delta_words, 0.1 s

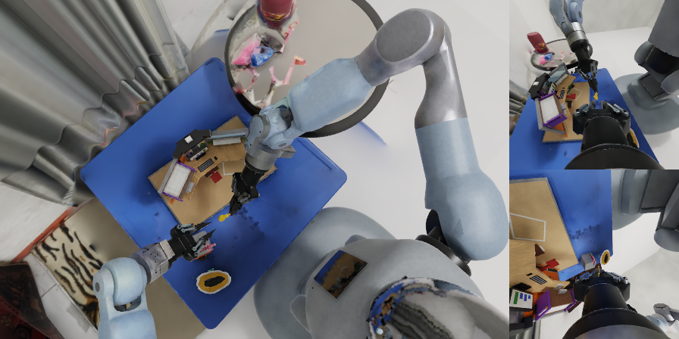R -59 1116 54, -39 65 -65, 49 -46 -75, 6. L -112 1077 13, 56 74 38, 54 2 -84, 20. Camera 1304, 0 99 15, 100 0 0

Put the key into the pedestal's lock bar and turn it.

R up 2 near 2 tipaway 5 ccw 4 tipleft 6 close 6 L left 4 away 3 tipnear 6 ccw 5 tipright 5 close 1
